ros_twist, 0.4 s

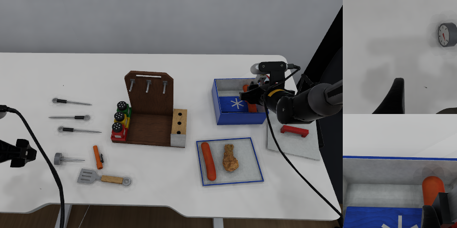R 464 -255 99, 78 5 -62, 7 -100 0, 34. L 216 347 158, 34 -1 -94, -1 -100 1, 80. Camera 9 -10 634, 56 1 -83, 2 -100 0

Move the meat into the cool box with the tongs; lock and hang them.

right_twist: {linear: {x: 0.001, y: -0.003, z: 0.001}, angular: {x: 0.00, y: 0.01, z: 0.00}}
right_gripper: {position: 0.024}
left_twist: {linear: {x: 0.000, y: 0.000, z: 0.000}, angular: {x: 0.00, y: 0.00, z: 0.00}}
left_gripper: {position: 0.080}
